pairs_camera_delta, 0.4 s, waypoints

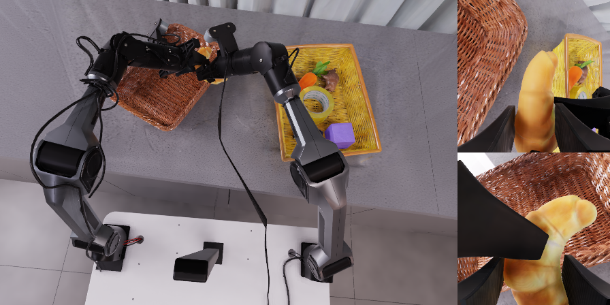R -60 -226 728, -66 -11 75, 69 -48 54, 48. L -80 -241 727, 69 -11 71, 67 -27 -69, 31. Camera 771, 1 -32 -95

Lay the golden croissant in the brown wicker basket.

R: position x=-1 y=+2 z=+0 rotation rx=-0.1 ry=-0.1 rz=-0.4 grip=-6 | L: position x=+1 y=-3 z=+0 rotation rx=+0.7 ry=-0.6 rz=-0.3 grip=-31
